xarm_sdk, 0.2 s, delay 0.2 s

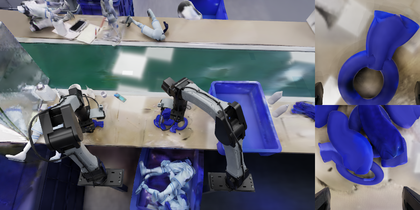R 313 -59 91, -1 -8 -100, 97 -22 1, 76. L 272 427 25, 0 1 -100, -91 -40 0, 97. Camera -107 48 922, 50 1 -87, 3 -100 1
right.set_servo_cartesian([312.9, -59.0, 91.0, 179.6, 4.5, 77.0])
right.set_gripper_position(656)
left.set_servo_cartesian([272.2, 426.9, 24.9, -179.9, 0.7, -66.2])
left.set_gripper_position(838)

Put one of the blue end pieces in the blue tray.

right.set_servo_cartesian([306.2, -56.1, 79.7, 180.0, 4.6, 76.4])
right.set_gripper_position(646)
left.set_servo_cartesian([279.0, 429.7, 70.1, -180.0, 0.7, -66.2])
left.set_gripper_position(845)
